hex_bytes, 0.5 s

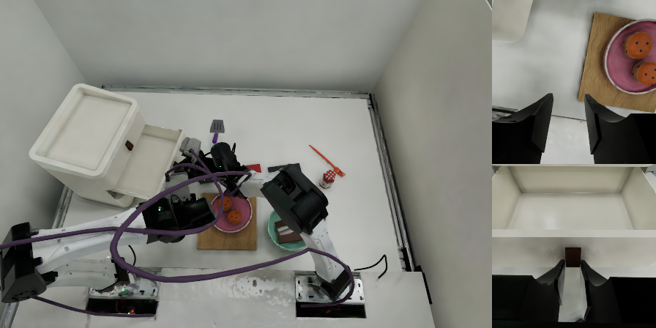R -202 855 438, -96 18 23, 24 0 97, 17. L -162 823 254, -9 82 57, 99 -1 16, 41. Camera 963, 2 88 47, 100 -2 0

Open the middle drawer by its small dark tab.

79681683C8027C38158E78008008008008008008C3
